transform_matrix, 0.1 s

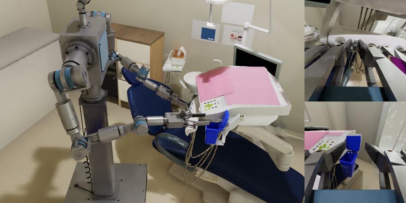R 635 -210 1180, 97 22 -10, 22 -97 -1, 58. L 562 211 976, 88 -16 -45, -12 -98 13, 19. Base. Camera 407 -1507 2172, -3 82 -56, 100 4 0
right matrix: 0.097 0.223 0.970 0.635 0.011 -0.975 0.223 -0.210 0.995 -0.011 -0.097 1.180; gripper: 0.058
left matrix: 0.461 -0.120 0.879 0.562 0.057 -0.985 -0.165 0.211 0.886 0.126 -0.447 0.976; gripper: 0.019
base: 0.000 0.000 0.000

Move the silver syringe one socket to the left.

right matrix: 0.096 0.223 0.970 0.635 0.010 -0.975 0.223 -0.210 0.995 -0.012 -0.096 1.180; gripper: 0.060
left matrix: 0.461 -0.121 0.879 0.547 0.057 -0.985 -0.165 0.215 0.886 0.126 -0.447 0.981; gripper: 0.000
